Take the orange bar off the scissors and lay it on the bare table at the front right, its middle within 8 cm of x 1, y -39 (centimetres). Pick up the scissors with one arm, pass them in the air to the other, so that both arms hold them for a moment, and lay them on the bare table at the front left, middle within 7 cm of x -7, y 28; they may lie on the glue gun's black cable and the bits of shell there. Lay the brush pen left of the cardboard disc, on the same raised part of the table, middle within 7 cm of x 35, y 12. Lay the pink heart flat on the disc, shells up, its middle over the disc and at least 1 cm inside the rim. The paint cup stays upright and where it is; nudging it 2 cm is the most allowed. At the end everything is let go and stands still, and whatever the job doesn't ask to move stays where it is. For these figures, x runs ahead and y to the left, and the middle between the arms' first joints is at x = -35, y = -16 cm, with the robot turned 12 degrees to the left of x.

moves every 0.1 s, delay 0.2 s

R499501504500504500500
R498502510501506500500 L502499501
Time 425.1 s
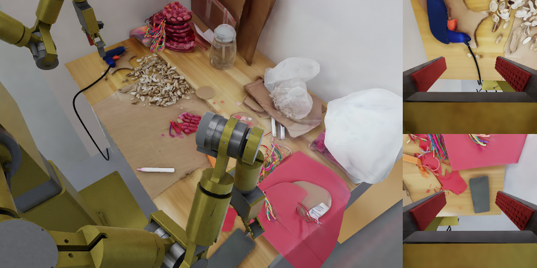C554 R526688316502600500556499417085e495660284 L396690494499600500560500420085e355660477

R496503520501513500495 L502499501
R494504528501521500495 L501500501
R492505536501526500490e489499527
R491506541501531501494e487497530
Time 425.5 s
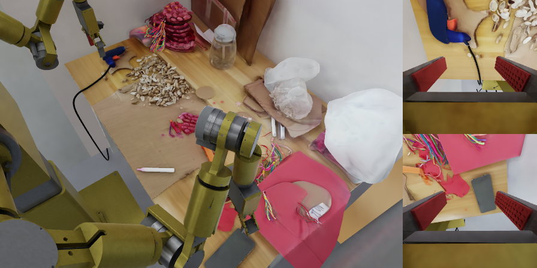C554 R525689322502600499534499406080e492659290 L396690494499600500560500420084e355660477

R490506543501532501492
R490506543501532500495
R490506543501531500492
R489506544502532501495e487492525
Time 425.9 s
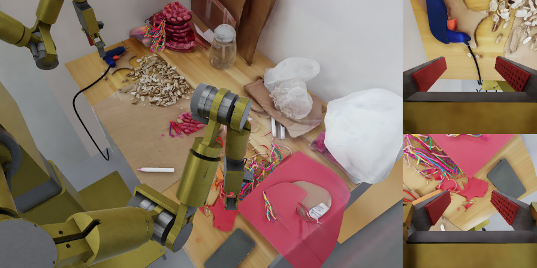C554 R522692339501600498482499402069e486658303 L396690494499600500560500420084e355660477

R489506544502532501493e490491521
R491506542501532500495
R490506542501532500492
R489506543501531501495e491486521
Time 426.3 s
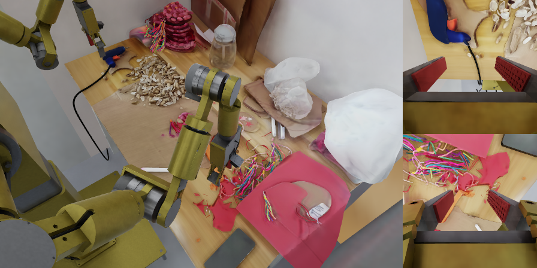C554 R518695357501600498435499424059e480654314 L396690494499600500560500420084e355660477

R491505537501527501494e498486513
R494504531501522500500
R495503522501514500500
R496501514501508501500
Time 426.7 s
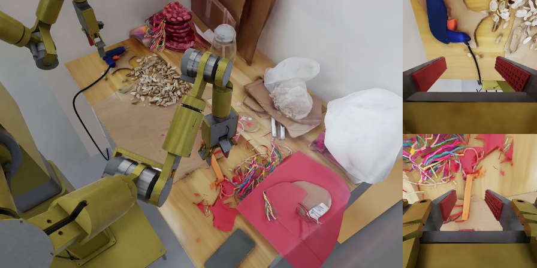C554 R515697373500600498409499460052e477649322 L396690494499600500560500420084e355660477

R498500507501504500500e507498497
R499500503e505501496
R501500502
R500501503
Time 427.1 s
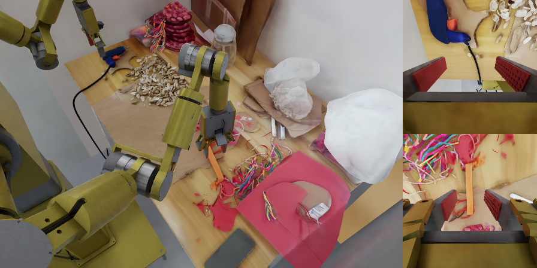C554 R514697376500600498405499467051e477646324 L396690494499600500560500420084e355660477

R499501502
R499500502
hold
hold
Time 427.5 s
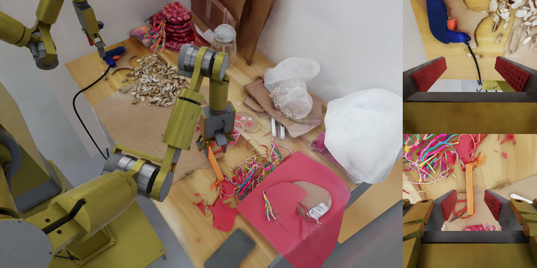C554 R514697376500600499405500467051e477647323 L396690494499600500560500420084e355660477

R500505501499499500500
R500509502498499499500
R500517502495500498495
R499525503492499498495e512494498
R499524502493499498490e515494495
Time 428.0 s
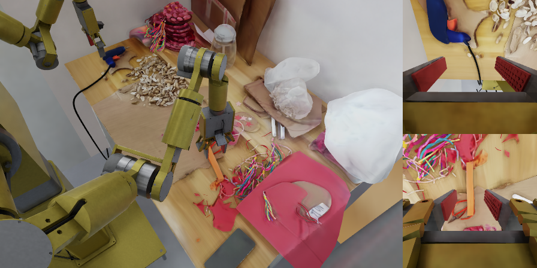C554 R514702377502600495406500466050e478646323 L396690494499600500560500420084e355660477

R503520499495499498491
R501517500498499499493
R500515500
R499512500e512500491
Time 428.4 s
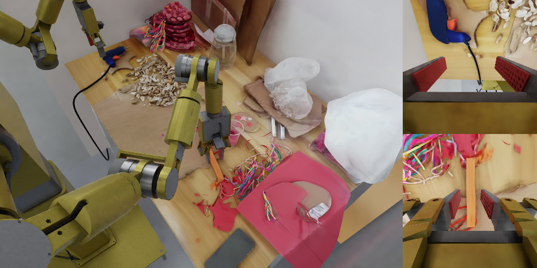C554 R514711378504599488406500465036e481645322 L396690494499600500560500420084e355660477

R500509500e516497490
R503504498499500499495
R501501499500500500495
R500501500500500500490
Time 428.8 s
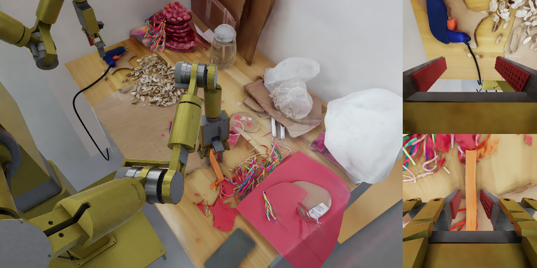C554 R514715378504599488406500465036e484645320 L396690494499600500560500420084e355660477

R500501500500500500490e505498497
R500500500500500500490e506498497
R502499499500500500490
R500500500500500500495
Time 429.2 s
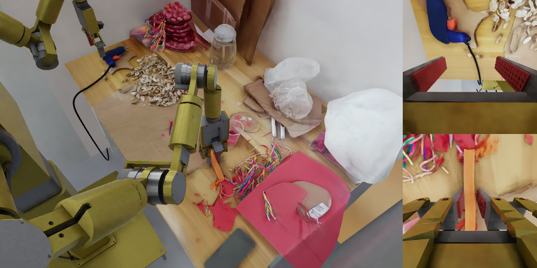C554 R514715378504599488406499465023e485645320 L396690494499600500560500420084e355660477

R499500500500500500495
R499500500500500500495
R500500500500500500505
hold
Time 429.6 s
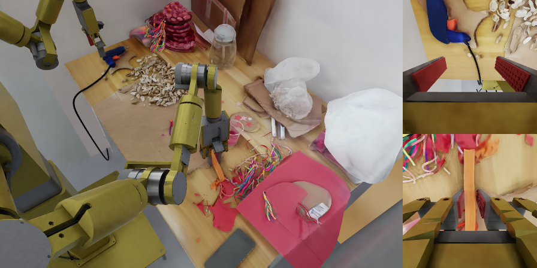C554 R514715378504599488406500465022e485645319 L396690494499600500560500420084e355660477

hold
R500493500
R500486500
R499475499500498500500
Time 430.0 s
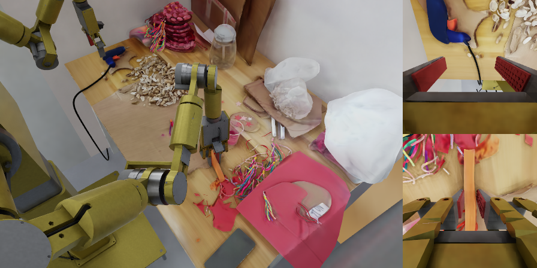C554 R514715377504599488406500465022e486644319 L396690494499600500560500420084e355660477

R499467496499497500500e514486498
R493478483499497499500e515502485
R488491468500496499500
R482500457499496500500
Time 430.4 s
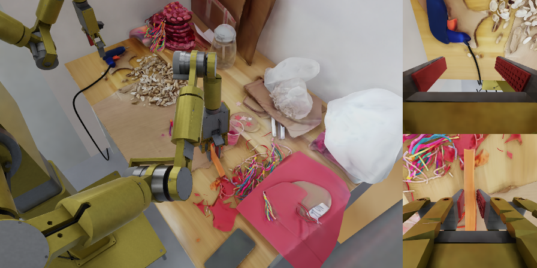C554 R513703374505599487408500462022e489643317 L396690494499600500560500420084e355660477

R478502451499496499500
R477502450499495499500
R478503450499495500500e499526465
R478502451499495500500e498523466
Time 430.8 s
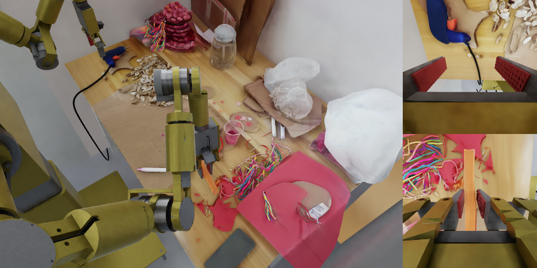C554 R504702354507599486410500456022e489655304 L396690494499600500560500420084e355660477

R479502451499495500500
R483510463499497500500
R488518475499498500500
R494523487
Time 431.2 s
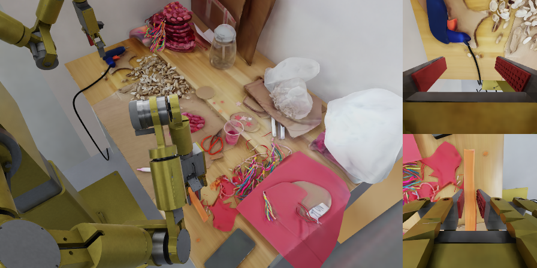C554 R495704334509598485413500450022e487665291 L396690494499600500560500420084e355660477

R498527496
R500521498e501504487
R500513499
R500505499500500500520
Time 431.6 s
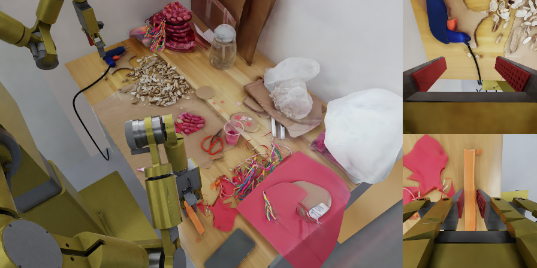C554 R494714331509598485414500449022e485669284 L396690494499600500560500420084e355660477

R500500499500500500520
R500500500500500500515
hold
hold
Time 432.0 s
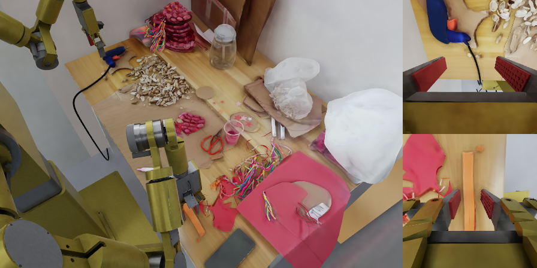C554 R494715331509598485414500450041e486669282 L396690494499600500560500420084e355660477

hold
R500494500
R500488500
R502483506501503500500
R503480510502507500500
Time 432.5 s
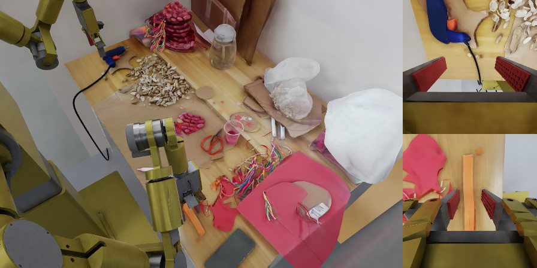C554 R494713331509598484414500449041e486668284 L396690494499600500560500420084e355660477

R506474520505512500500
R508470528506516500500
R510478539506518500500
R512487548507519500500
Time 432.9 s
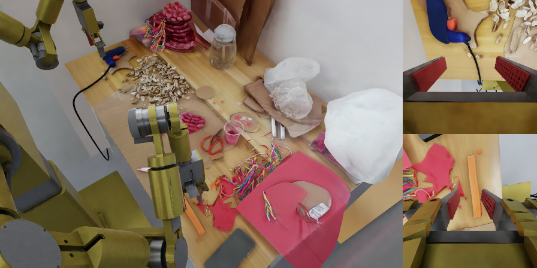C554 R496704337507599488407502463041e486665291 L396690494499600500560500420084e355660477

R512490550507519501500e505480525
R512492550507518501500e506479523
R514492548506518500505
R513492548506518500505
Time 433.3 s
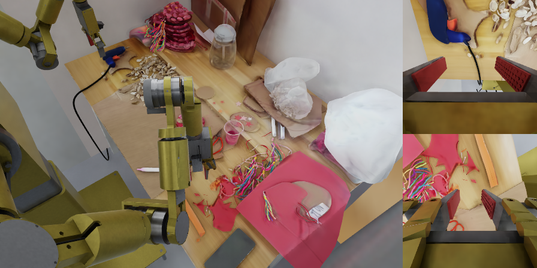C554 R502698360504600497400504495041e486657305 L396690494499600500560500420084e355660477

R512492550506518500505
R512492549506519500500
R511492546506518501500e507474517
R510493543506516501500e510472513
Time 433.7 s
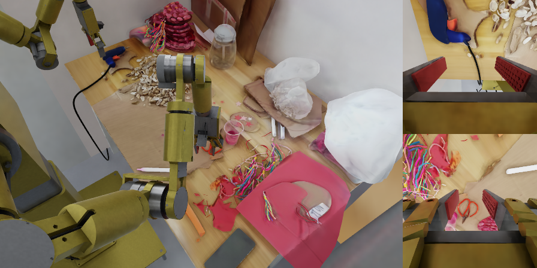C554 R508695381505600506403503525045e486648315 L396690494499600500560500420084e355660477

R510499531504511499500
R506505521502508500500
R502514510501504500500
R500522503e509503490
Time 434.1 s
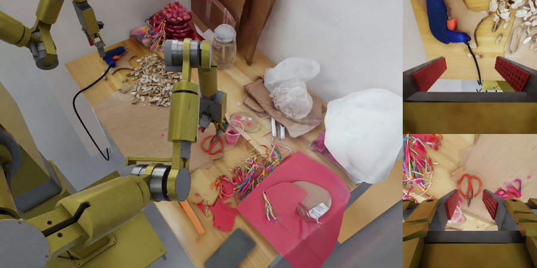C554 R512695396506599511410500543045e488641320 L396690494499600500560500420084e355660477

R500520500e513500489
R502513497
R501506499
hold
